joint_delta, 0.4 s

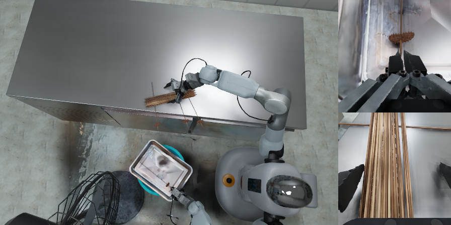R joints -74 -57 17 75 127 -21 -41, 634 -444 805, 73 25 -63, 33 -94 0, 92. L joints 124 70 -48 -107 -132 -19 -14, 539 96 352, 56 -32 -76, -49 -87 1, 5. Camera 560 -28 2072, 3 -24 -97, -99 -12 0

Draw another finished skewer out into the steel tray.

L502495493500500507492525
